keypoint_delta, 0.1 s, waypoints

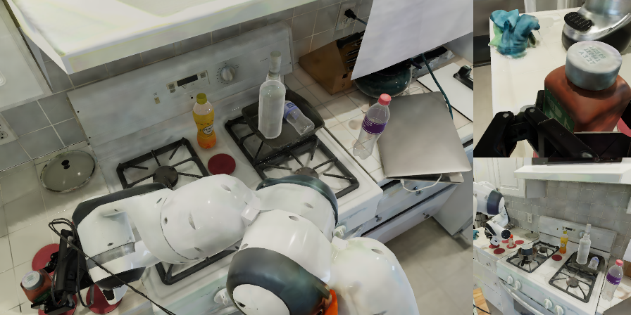R -464 853 271, -91 37 -19, -21 0 98, 71. Camera 959, 0 79 61, 100 0 0

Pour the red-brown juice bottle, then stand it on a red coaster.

R497501494495505538510504459
